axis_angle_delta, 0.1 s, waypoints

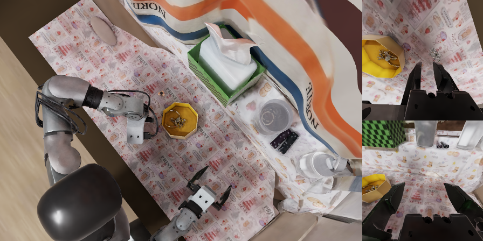R 304 -125 122, 94 21 -28, 21 -98 0, 82. L 225 171 67, -1 0 -100, -76 64 1, 23. Camera 214 -62 1072, 11 15 -98, 80 -60 0

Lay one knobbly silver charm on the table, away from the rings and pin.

right position: 0.0 0.0 0.0
left position: 1.3 -0.8 0.7; rotation: 0.10 -0.21 -0.97 5.2; gripper: 2.4
